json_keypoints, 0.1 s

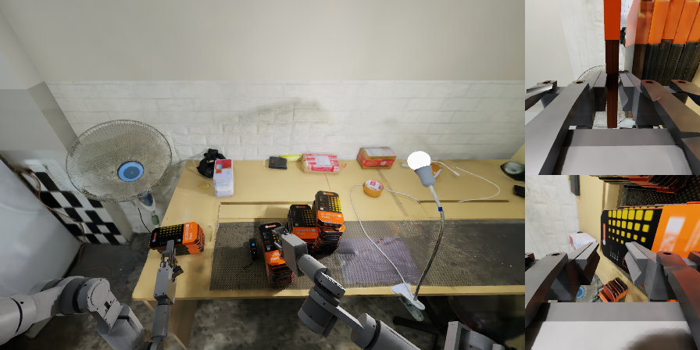R 578 -54 206, 75 29 -60, -58 -16 -80, 33. L 602 359 117, 99 17 2, 3 -3 -100, 14. Base. Camera 103 0 920, 76 0 -65, 0 -100 0
{"right": {"points": [488.8, -87.8, 277.9, 593.7, -49.4, 226.8, 562.9, -57.7, 184.7]}, "left": {"points": [483.7, 338.9, 114.3, 602.5, 358.6, 100.2, 601.5, 359.7, 133.7]}, "base": [0.0, 0.0, 0.000]}

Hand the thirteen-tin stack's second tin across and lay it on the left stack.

{"right": {"points": [489.4, -87.2, 275.3, 594.7, -48.6, 224.8, 563.3, -57.1, 181.8]}, "left": {"points": [483.6, 338.8, 102.5, 602.1, 358.7, 95.1, 601.6, 359.4, 115.1]}}
